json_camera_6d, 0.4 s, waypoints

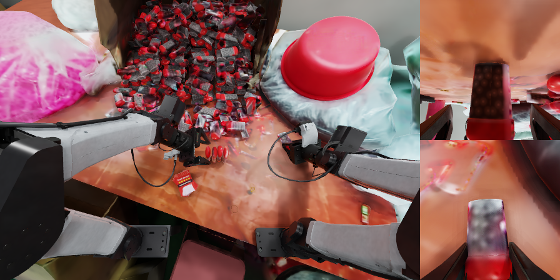R 301 17 597, -22 -26 94, 95 -27 15, 38. L -12 44 541, 69 36 63, 1 -87 49, 74. Camera 555, 0 -45 -89
{"right": {"position": [0.301, 0.017, 0.597], "rotation": [-0.210, -0.929, -0.305, 0.952, -0.266, 0.152], "gripper": 0.038}, "left": {"position": [-0.012, 0.044, 0.541], "rotation": [-0.727, 0.324, 0.605, 0.015, -0.874, 0.486], "gripper": 0.074}}

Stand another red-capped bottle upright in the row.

{"right": {"position": [0.269, 0.004, 0.556], "rotation": [0.086, -0.992, -0.089, 0.973, 0.064, 0.224], "gripper": 0.027}, "left": {"position": [-0.092, 0.028, 0.504], "rotation": [-0.798, 0.065, 0.600, 0.188, -0.918, 0.350], "gripper": 0.074}}
